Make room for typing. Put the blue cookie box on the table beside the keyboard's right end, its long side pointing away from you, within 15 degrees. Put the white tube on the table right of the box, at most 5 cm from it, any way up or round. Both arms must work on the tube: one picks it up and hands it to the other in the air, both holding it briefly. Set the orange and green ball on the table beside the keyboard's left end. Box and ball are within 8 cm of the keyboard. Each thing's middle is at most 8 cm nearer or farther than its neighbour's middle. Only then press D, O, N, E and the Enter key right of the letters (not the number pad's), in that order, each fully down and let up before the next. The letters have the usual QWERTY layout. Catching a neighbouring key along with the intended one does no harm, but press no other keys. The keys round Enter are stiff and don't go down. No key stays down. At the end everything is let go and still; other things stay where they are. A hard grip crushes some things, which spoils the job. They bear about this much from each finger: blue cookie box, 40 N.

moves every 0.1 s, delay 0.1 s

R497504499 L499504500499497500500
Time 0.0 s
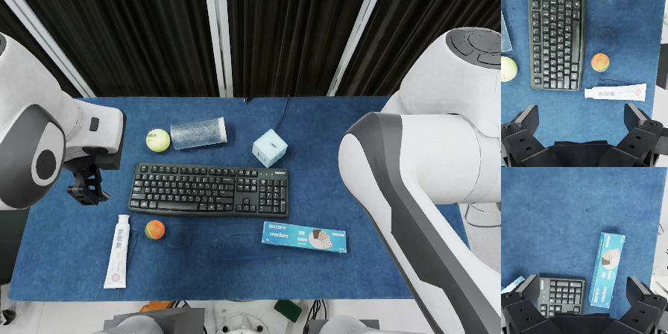C568 R562643303499600498504498400085e565558186 L438643302499600500502500400085e440559183

R495508497500501498500 L497508499499494500500
R492512496500501497500 L494514499497489500500
R491513495500501497500 L493518500497486500500
R490516494500501497500 L493521500496484501500
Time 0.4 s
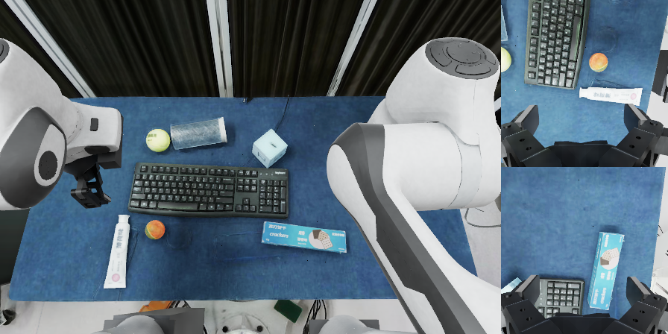C568 R559647302502600497502497400085e565558185 L435648301500600496518497402085e441558186

R488519493500501496500 L493522499497483501500
R486522492500502495500 L493522499496483501500
R486522492500502495500 L492521499496483501500
R486522493500502495500 L492522500496483502500
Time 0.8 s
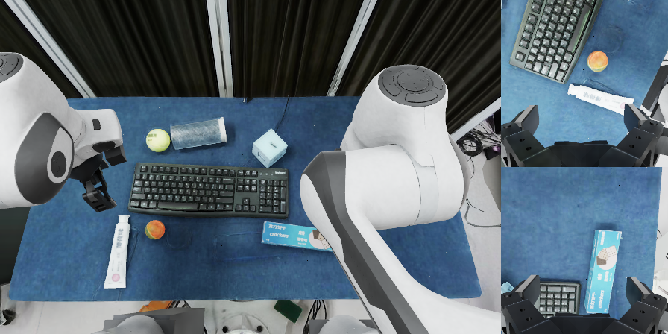C568 R554655298509600497500497400085e564558186 L432657300500600490543491410085e443555192

R485523493501502495500 L493521500497483502500
R484524493501502495500 L493522499496483502500
R484524492500502495500 L492522499496484503500
R485524492499502495500 L492522500496484503500
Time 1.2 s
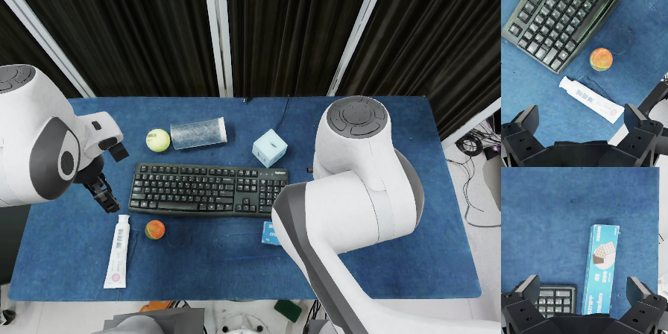C568 R548665294516599497497497400085e562557188 L428666300500599484565488425085e444553201

R485524493500502496500 L492521499497483503500
R486524493501501496500 L491521499496483503500
R486525492500501495500 L491522499496483504500
R487525492500502495500 L492522500496484505500
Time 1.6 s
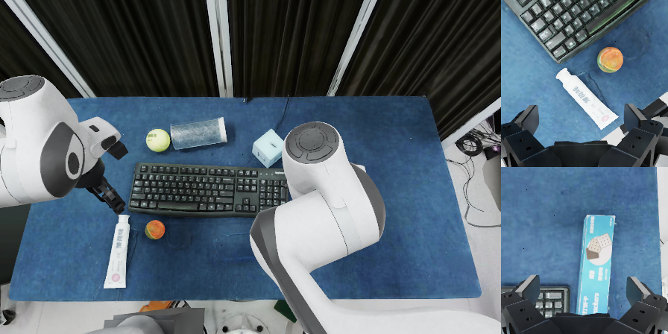C568 R542675291523597496495497400085e560555194 L424675298500598478583488445085e444551211

R488526494500502495500 L492522500496484505500
R491526494501502495500 L492522498496484504500
R492527494501502494500 L492524498496484504500
R494526496500501495500 L493525497496483505500
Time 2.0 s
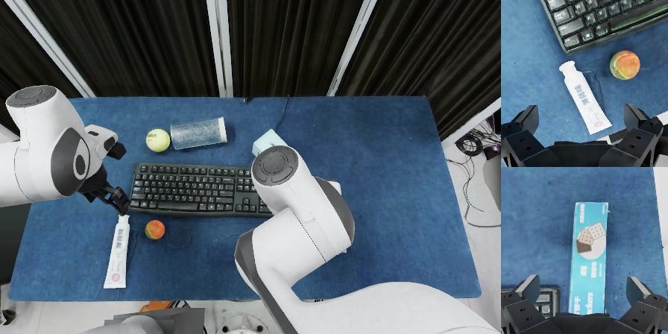C568 R537686287530595496491499400085e556553203 L421685297501596473594490468085e442550221

R496524497500501496500 L495524497496485506500
R499514500 L497515499498492504500
R500510500501500498500 L498512499499493503500
R501508499501500498500 L498511497499492503500
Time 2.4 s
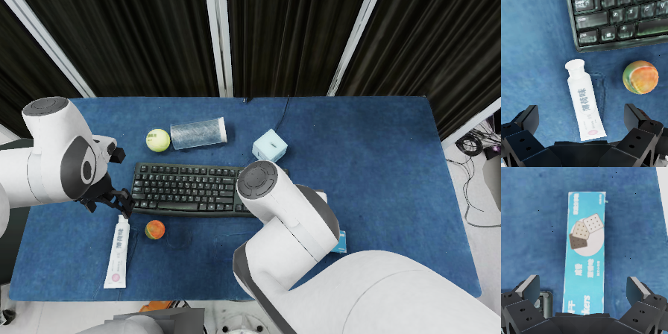C568 R537693286534594496490499400085e553552212 L420692296500595469599495485085e439551230

R500511498500501498500 L498515496498493502500
R500509500 L498513498498494502500
R500504501 L498507500499497501500
R501504501500500499500 L499505500500498501500
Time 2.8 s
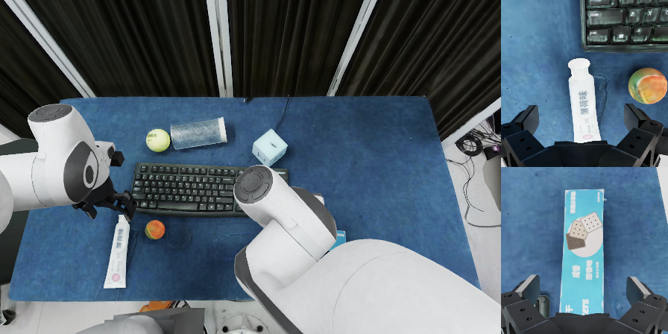C568 R537696286535594495489499401085e552551216 L419697294500594466600498494085e437552234

R502505500 L500506499500497501500
R502507500 L500508498499496502500
R500507500501500499500 L500508498499496502500
R501506500 L500507499499497501500
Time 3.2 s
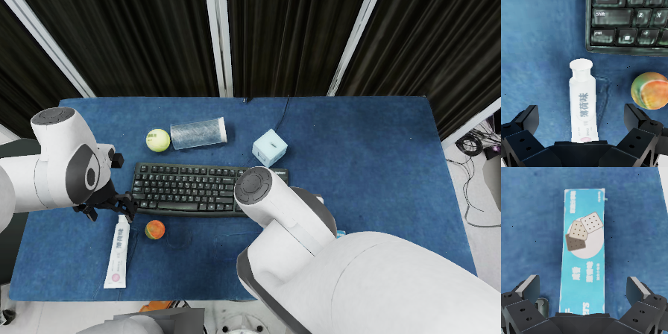C568 R538698286536593495489499401085e552551219 L419699293500594466600500499085e437552235

R500504500 L499504500
R501502501 L499502501
hold
hold
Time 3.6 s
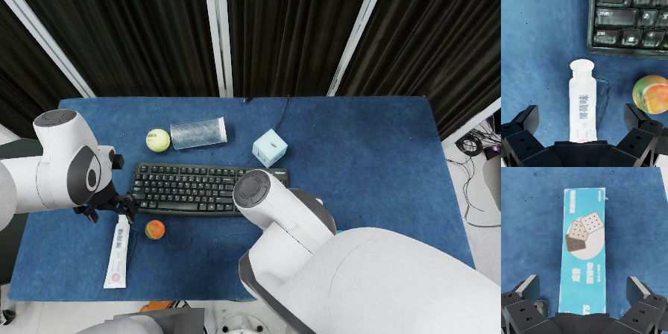C568 R538699285537593496489500401085e552551220 L419700293500594465600500500085e436552237

hold
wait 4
R503507500500500500493 L500508497500500501481
R506514499499500500493 L500515495500500501481
R509524499 L501525492500500500484
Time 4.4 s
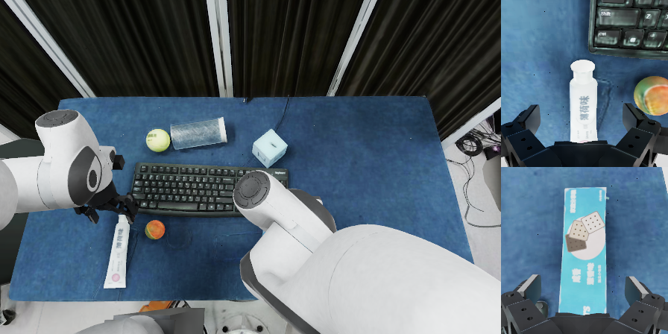C568 R539702285537593495489499401078e552552225 L419703292499594465600501500074e435553240

R511528499 L501529490500500500493
R509524500 L500524492
R507517501 L500517495
R503506503501500499471 L499506498501501500460
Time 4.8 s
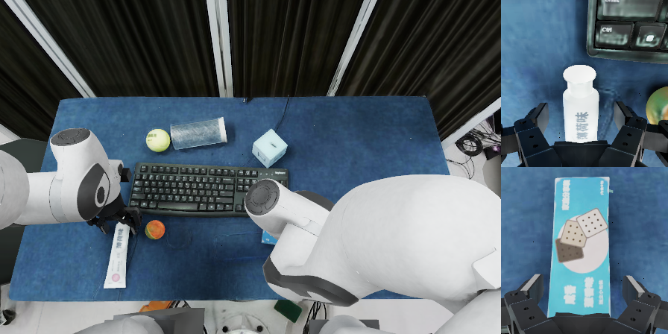C568 R542712285537593495489499401078e555553239 L419713289500593465600500500066e431555247

R501501501501500499471 L499502499501500500460
R501499500500500499474 L500500499500500500460
R501499500500500499484 L500500499500500500460
R502499500500500500493 L500500499500500500460
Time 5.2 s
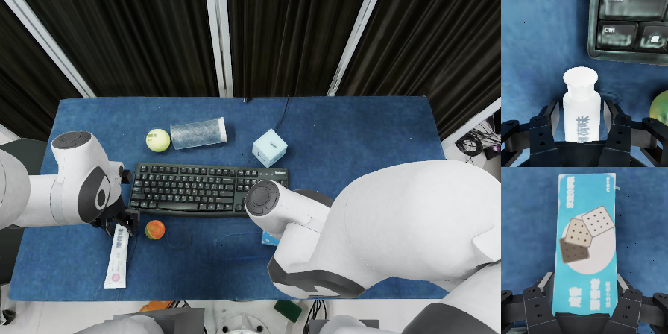C568 R542712285537593495489499401049e556553242 L419714288499594465600500500037e431556248

R502500499 L500500500500500500463
R502494499 L500494500500500500466
R502487499 L500487500500500500466
R501475499 L500475500500500500466
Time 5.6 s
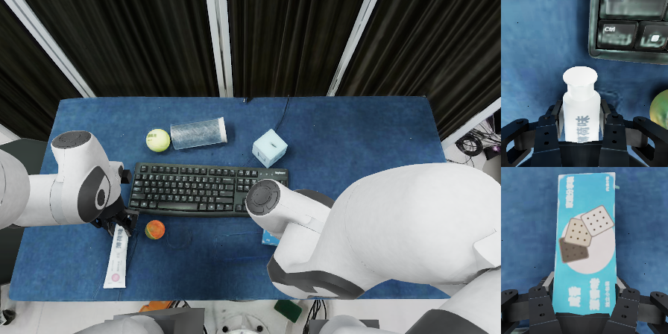C568 R543710285536593495489499401049e555553236 L419712289499594465600501500034e432555245

R500468498 L501467499
R500466498 L502466498
R500468499 L502468498
R501483498 L502483498
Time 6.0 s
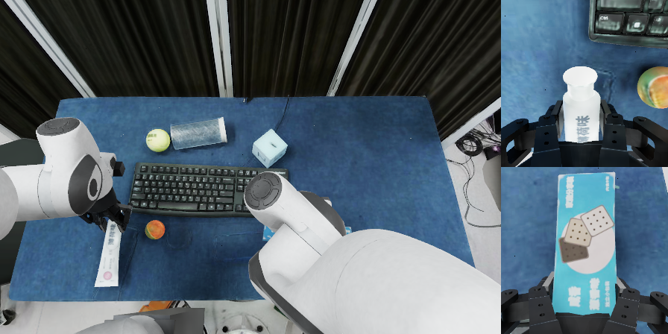C568 R543697285537593496489500401049e551551218 L419699289499594465600501500034e437552234

R501495498 L502495499
R500502498 L502502499
hold
hold
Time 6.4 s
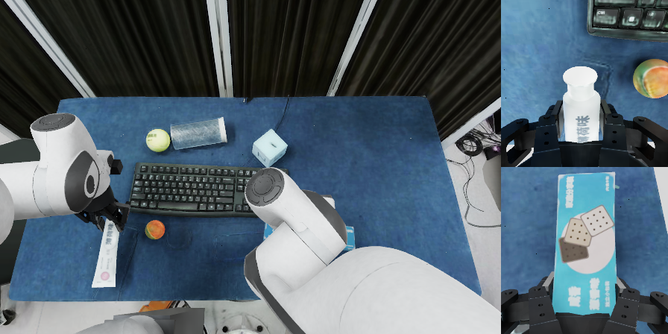C568 R543696285537593495489499401049e552552213 L419698288499593464600501500034e438551231

hold
hold
hold
hold
hold
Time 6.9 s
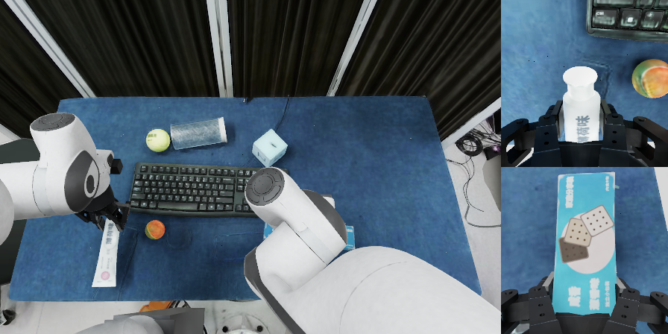C568 R543696285537593495489499401049e552552213 L419697288499594465600501500034e438551231

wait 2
R501500502500503500500 L503499501500499500490
R502500505500506500500 L506498502500497500490
R502500509500511500500 L508496503500496500490
R502501512499515500500 L509496504500496500490
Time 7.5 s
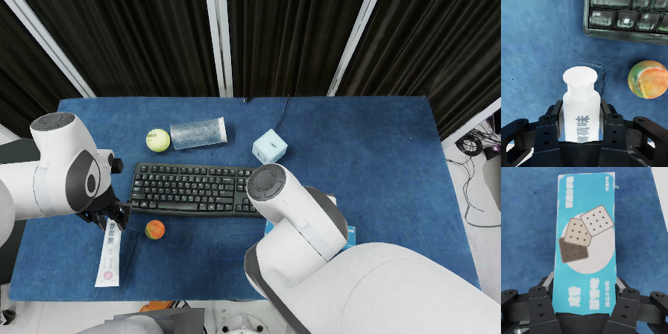C568 R544695287536593492479500402049e552551216 L421697289501594465600500503034e439551230

R503501514499517500500 L511495505500495500490
R504501515500518500500 L514495505500494500490
R504501515500518499500 L516494505500494500490
R503501514500518499500 L516494506500493500490
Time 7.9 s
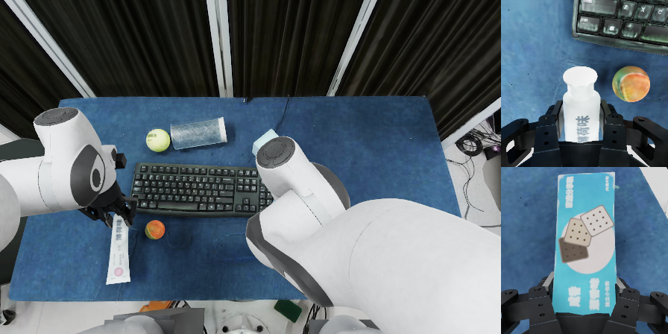C568 R545696292533593483454500411049e553551226 L427694291504594465599500511034e440551229

R502501515499518500500 L517494507500492500490
R503501514500518500500 L518493507500492500490
R503501514500518500500 L519494506500492500490
R502500514500518500500 L519494506500491500490
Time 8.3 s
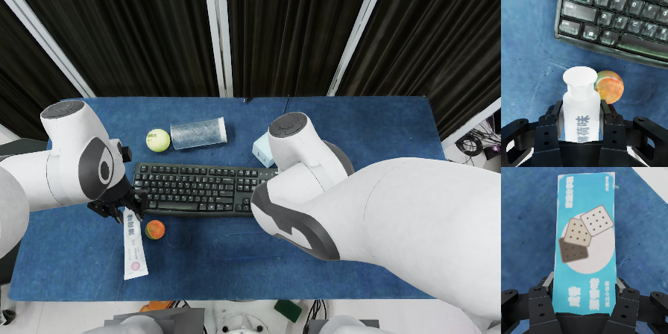C568 R547696298527593475431500427049e556552235 L434692293508594466597500523034e441551228

R503500514499518501500 L518495507499491500490
R503501514499518501500 L519495507499492500490
R502501514499518500500 L519496508500492501490
R502501514500518500500 L519498507500491501490
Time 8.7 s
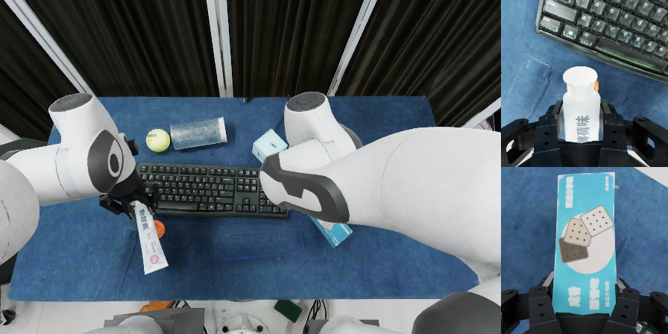C568 R549696304519593468414500449049e559553242 L442690296512594467594500535034e442551227

R502501515500518500500 L519498507500491500490
R503501514500518500500 L519497508500492500490
R502501514499518500500 L519498508500492500490
R502501514500518501500 L519499508500491500490
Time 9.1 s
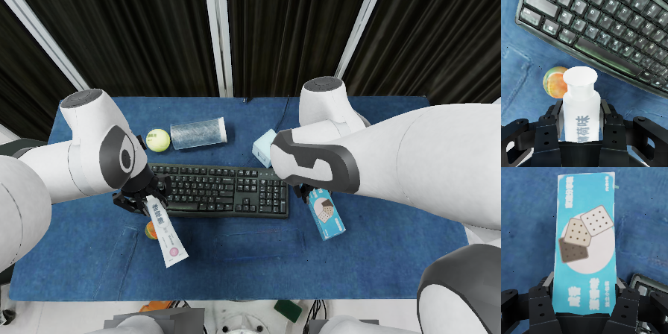C568 R550696310510593464403500474049e563555247 L450688299516594469588500547034e443551227

R503504514500518501500 L519500507500491500490
R503509513500517500500 L518500508500492500490
R500521510500511500500 L519500508500492500490
R499530506500506501500 L519501508500491500490
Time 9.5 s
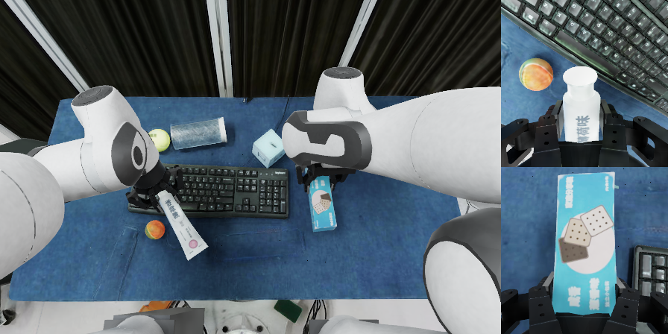C568 R551699314501593462400500497049e566557254 L457688301520594472582500558034e444551228

R500532502 L519502508500491500490
R501527502 L519501508500492500490
R500516503 L519501509499492500490
R499510502 L519501508499491500490
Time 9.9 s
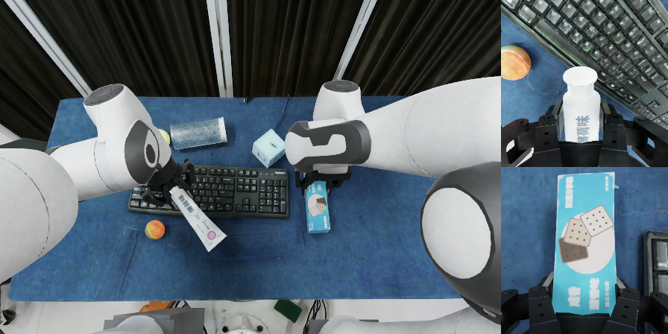C568 R551710315500593462400499499049e569561262 L465688304524594474574500567034e445551230

R499505502500500499536 L520502508500491500490
R500503501500500500536 L519502508501491500490
R499502501500500500533 L519501508500491500490
R500502500500501500524 L519501508500492500490
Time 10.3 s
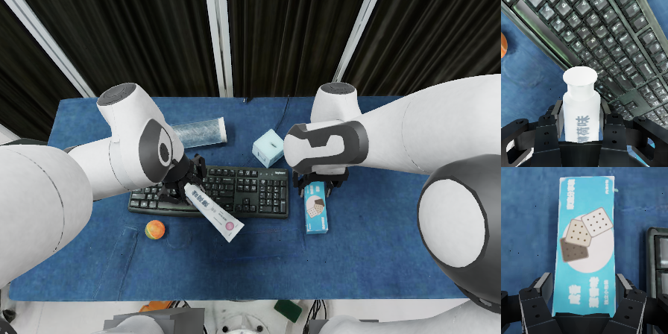C568 R551711315500593462400500499070e569562263 L473688307527594478564499577034e445551231

R499492500500501500515 L519501508500492500490
R499483500500500500506 L519502508500491500490
R496470499502497503500 L517502507500492500490
R493466498504494505500 L516501507500493500490
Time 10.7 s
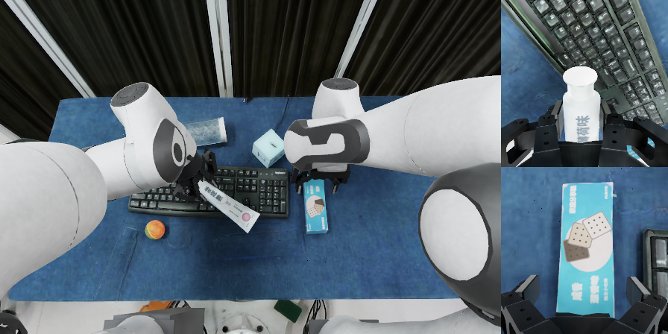C568 R551704316500593463400499497085e567560258 L480688310530594481555499584034e446552233

R495479496503496504500 L510501505500496500490
R493486496504493506500 L510501505500496500490
R489489498507488510500 L511502506500494500490
R488482498509486510500 L513501505500495500490
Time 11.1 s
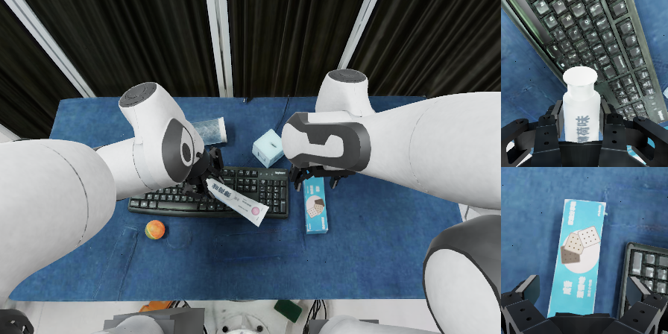C568 R547696315495595470402489483085e563555247 L485688311531594484548499588034e446552234

R488480495509486508500 L510501504500496500490
R487483497509486508500 L506501504500496500490
R489485497509486509500 L507502504500497500490
R488485496509486508500 L506502502
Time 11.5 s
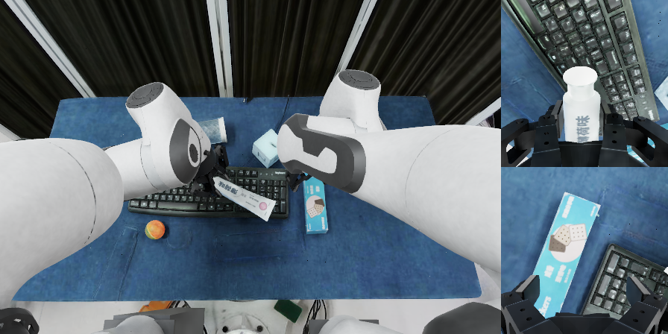C568 R543687314489597481410482460085e558552233 L488688312532594485544499590034e447552235

R487485497509486507500 L503501502
R483487496510485506500 L500501502
R481489495510485507500 L500501502
R477493494510486506500
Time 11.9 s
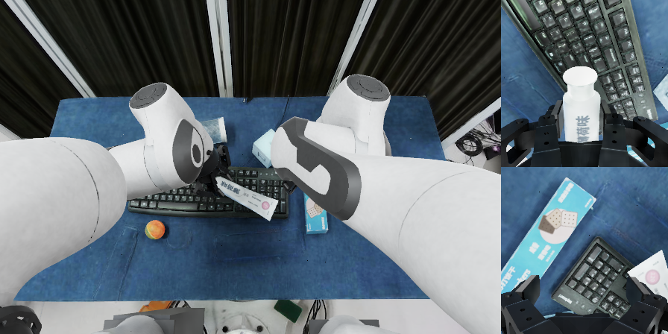C568 R535681312482598491424480438085e555551222 L489688312532594485544499590034e447552236

R475494494511486505500
R470497493511486505500
R467499491511486505500
R481501495506492503500
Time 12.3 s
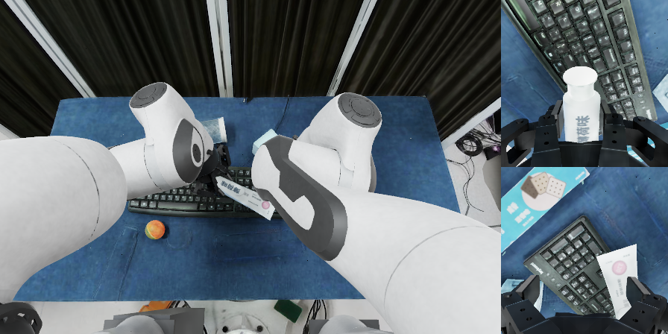C568 R523679309475597501442486420085e555551214 L489688313532594485544499590034e447552236

R482502496507494502500
R475501496509490503500
R474502494508492502500
R479509495506495501500
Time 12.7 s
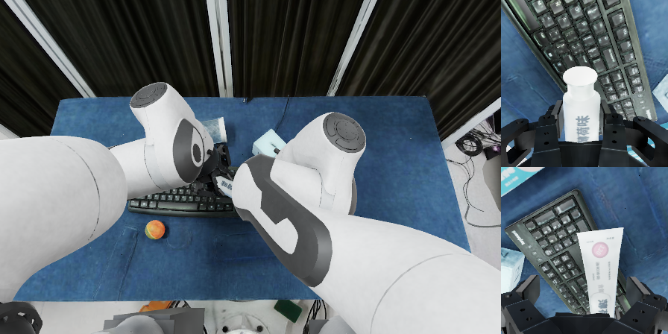C568 R512679307471595508453494412085e555551213 L489688313532594485544499590034e447552236

R484514501505495501500
R480517500505495502500
R484514500504497501500
R492506501
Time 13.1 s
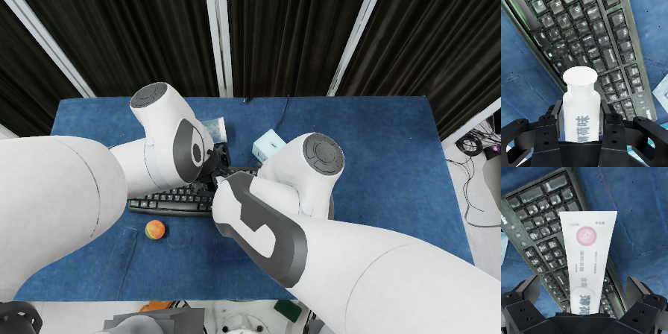C568 R506684306469594513459499409085e555551217 L489688313532594485544499590034e447552236

R496508501
R497510502
R497511503
R497509502
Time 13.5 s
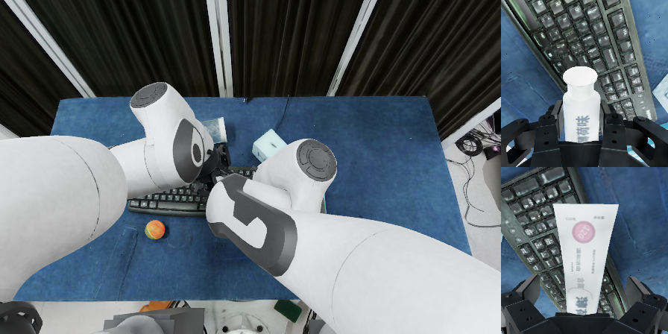C568 R504687307469594513459499409085e554551222 L489688313532594485544499590034e447552236

R497507502
R497508501
R497509502501500500500
R498507502
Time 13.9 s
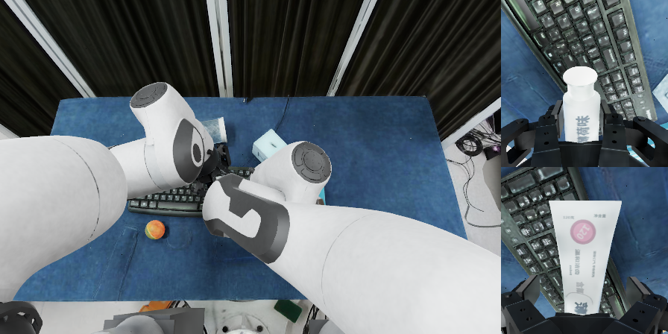C568 R503690307469594513460499409085e553551226 L489688313532594485544499590034e447552236

R499504501
hold
hold
hold
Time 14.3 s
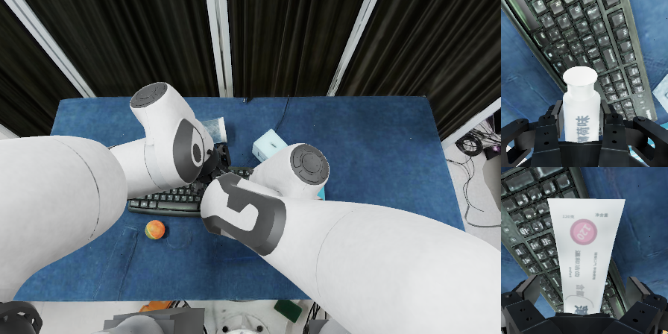C568 R503690307469594514459500409085e553551228 L489688313532594485544499590034e447552236

R501501500500500500460
R500501500500500500460
R500501500500500500460
R500501500500500500460
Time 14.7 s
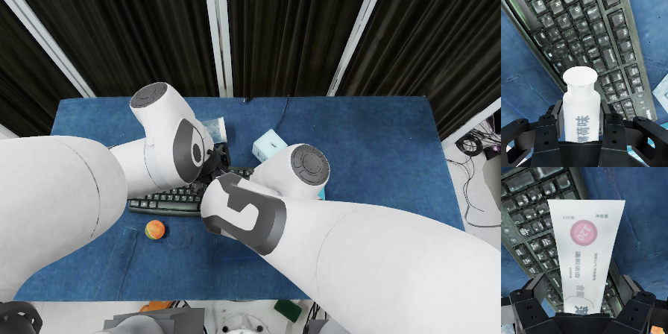C568 R503691307469594514460500409063e553551228 L489688313532594485544499590034e447552236

R500501501500500500460
R500501501500500500460
R500501501500500500460
R500501501500500500461
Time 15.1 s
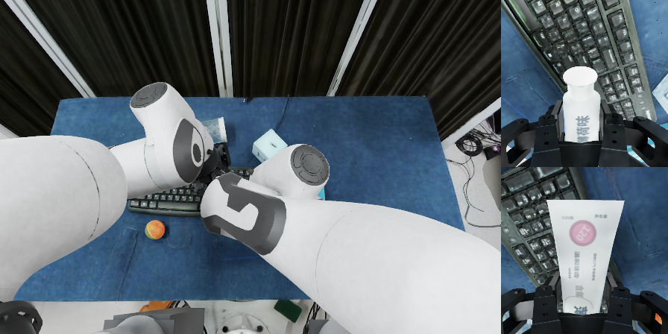C568 R503691307469594514460500409040e553551228 L489688313532594485543499590034e447552236

R500501501500500500461
R500501501500500500461
hold
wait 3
L500499499500500500540
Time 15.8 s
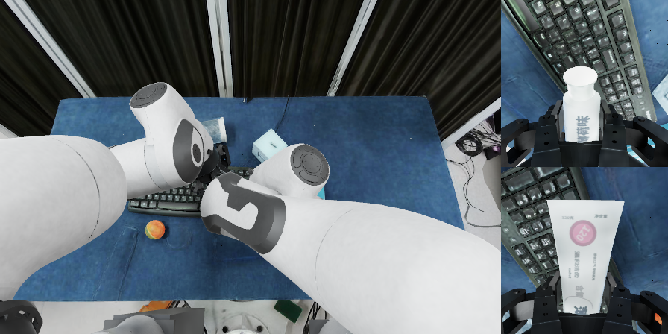C568 R502691307468594514460500408040e553552229 L488688313532594485543499590034e447552236

L500499499500500500540
L497490500500500500540
L493482503500500500540
R507498496 L482480500501505501535
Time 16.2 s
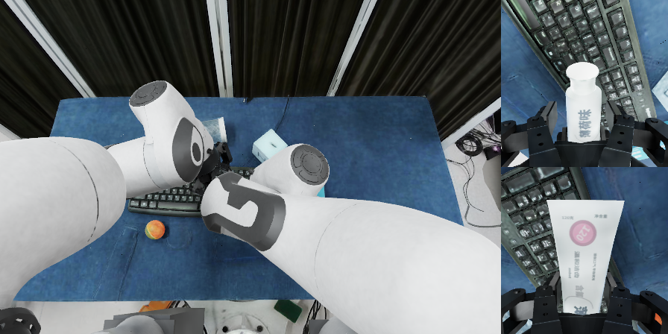C568 R503691308469594514460500409039e553551228 L488684313532594485544499590058e447552233

R515498492 L474485496501511502527
R527499488 L471496491502514502519
R532498488500498500490 L472502489502516502510
R525499491 L481505491501511502500
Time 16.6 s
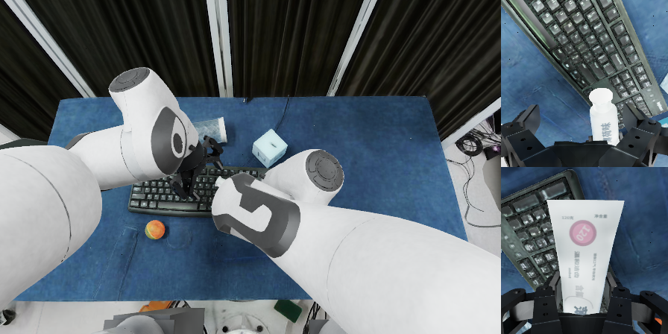C568 R512691304469594514461500408039e554551224 L478681310526595481562499579085e446551227

R525499496499498500490 L485503494501508502500
R528499498499497501490 L486502495501509501500
R534500498499496501490 L484503494501508501500
R533500500500495500490 L483503494501508501500
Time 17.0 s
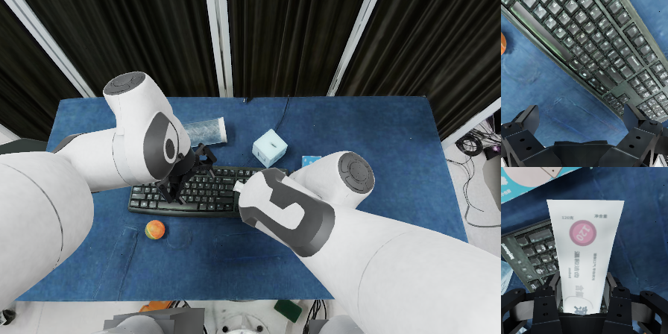C568 R525691303468594512464499407039e557551219 L472682307522595478571499570085e446551226

R531500503500494500490 L484503494501509501500
R531500504499495500490 L486503494500508500500
R532500504499495501490 L485503495500508500500
R531500504500494500490 L484503494501509501500
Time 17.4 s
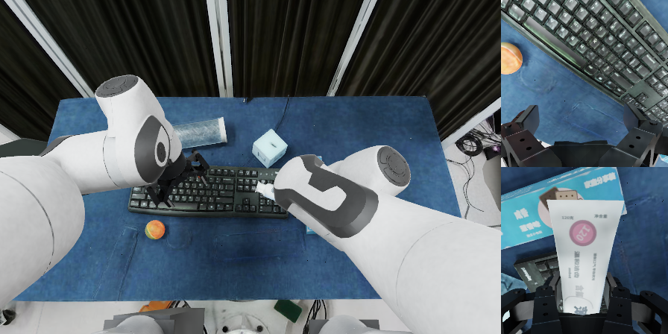C568 R537691305468594510471500404039e559550219 L467683305519595476580499560085e446551225

R530500503500494500490 L485503494501508501500
R532501504499494500490 L485502493500508501500
R532501505499494501490 L484503494500510500500
R531501505499495501490 L485503495500509500500
